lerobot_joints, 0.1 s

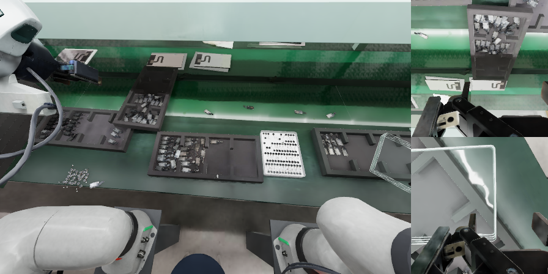R joints -54 -3 -3 -147 1 144 -112, 242 -680 120, 0 0 -100, -82 57 -1, 71. L joints 4 -64 7 -159 1 127 9, 350 366 400, 51 -1 -86, 0 100 -2, 88. Camera 43 10 704, 47 7 -88, 8 -100 -3
{"right_j1.pos": -53.9, "right_j2.pos": -3.3, "right_j3.pos": -3.2, "right_j4.pos": -147.3, "right_j5.pos": 0.5, "right_j6.pos": 144.2, "right_j7.pos": -112.3, "right_grip.pos": 80, "left_j1.pos": 4.4, "left_j2.pos": -63.7, "left_j3.pos": 7.1, "left_j4.pos": -159.3, "left_j5.pos": 0.7, "left_j6.pos": 126.6, "left_j7.pos": 9.1, "left_grip.pos": 100}

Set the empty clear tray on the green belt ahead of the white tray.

{"right_j1.pos": -54.5, "right_j2.pos": 3.5, "right_j3.pos": -3.3, "right_j4.pos": -146.4, "right_j5.pos": 1.6, "right_j6.pos": 149.6, "right_j7.pos": -115.6, "right_grip.pos": 41, "left_j1.pos": 4.4, "left_j2.pos": -63.7, "left_j3.pos": 7.1, "left_j4.pos": -159.3, "left_j5.pos": 0.7, "left_j6.pos": 126.6, "left_j7.pos": 9.1, "left_grip.pos": 100}
